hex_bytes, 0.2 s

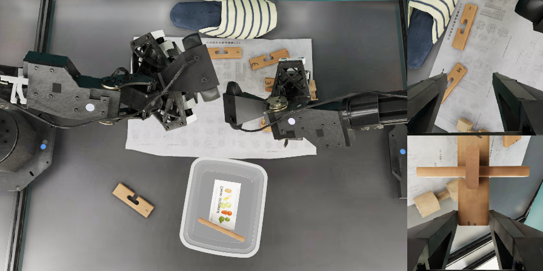R 178 701 256, 32 78 54, -9 -54 83, 27. L -42 594 247, 43 75 51, 35 38 -86, 40. Camera 790, -2 98 22, 100 2 0

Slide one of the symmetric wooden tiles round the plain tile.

8027FF807807804803FFF7DD7A48407A57BE856503
